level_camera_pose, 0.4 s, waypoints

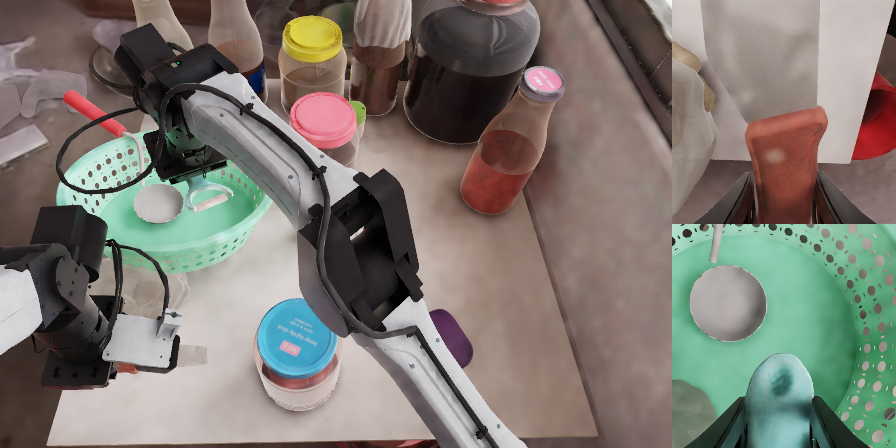R -194 528 444, -25 91 33, 87 6 49, 32. L -271 591 177, -13 99 3, 5 3 -100, 30. Camera 718, 3 83 55, 100 -4 0
R451632361475591533587506549032 L432648294487599503505503400030

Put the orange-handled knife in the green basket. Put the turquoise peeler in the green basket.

R444649359477592533588505548000 L432648294487599503505504400000
